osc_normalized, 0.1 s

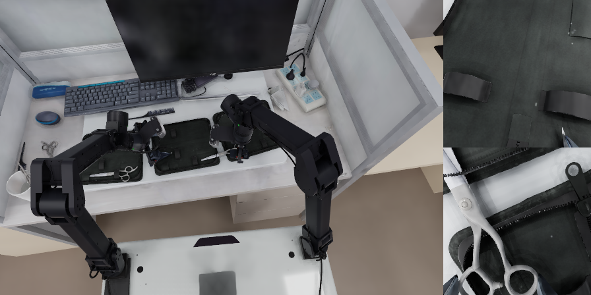R 332 -108 85, 0 9 -100, 98 -19 -2, 56. L 383 158 73, 25 -66 -71, -93 -36 0, 87. Camera -82 -22 917, 46 -3 -89, -9 -100 -1

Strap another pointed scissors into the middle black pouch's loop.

[-0.008, 0.051, 0.003, 0.002, -0.001, -0.005, -0.18, 0.000, 0.000, 0.000, 0.000, 0.000, 0.000, -1.00]
